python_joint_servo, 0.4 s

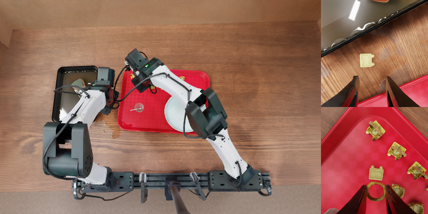R joints 42 140 119 -51 1 3, 410 110 61, 25 19 -95, 61 -79 0, 24. L joints -4 97 55 -37 -13 -67, 325 264 60, 20 20 -96, 89 -44 10, 34. Camera 15 30 928, 31 1 -95, -2 -100 -1
right.servo_j([0.740, 2.444, 2.070, -0.884, 0.022, 0.054])
right.gripper.move(0.024)
left.servo_j([-0.077, 1.697, 0.959, -0.637, -0.227, -1.177])
left.gripper.move(0.034)

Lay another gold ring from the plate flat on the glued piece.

right.gripper.move(0.013)
left.servo_j([-0.075, 1.707, 0.950, -0.642, -0.255, -1.189])
left.gripper.move(0.035)
